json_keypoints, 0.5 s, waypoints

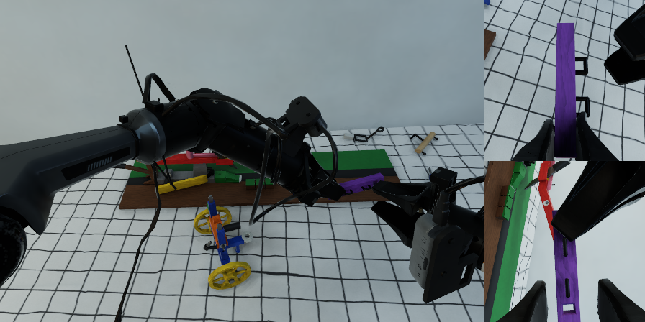R 258 -150 208, 76 60 -25, 21 14 97, 30. L 289 -90 197, -4 -81 -59, -96 -13 25, 12. Camera -9 26 550, 72 3 -70, 0 -100 -5
{"right": {"points": [167.0, -222.6, 237.6, 252.6, -153.5, 183.6, 262.9, -146.6, 231.5]}, "left": {"points": [294.5, 6.6, 267.8, 274.3, -92.5, 201.4, 304.5, -88.3, 193.4]}}

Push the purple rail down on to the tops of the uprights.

{"right": {"points": [179.9, -210.7, 232.8, 264.7, -142.4, 176.4, 275.8, -134.7, 225.3]}, "left": {"points": [294.3, 6.5, 268.0, 279.9, -91.8, 200.0, 299.0, -89.1, 194.9]}}
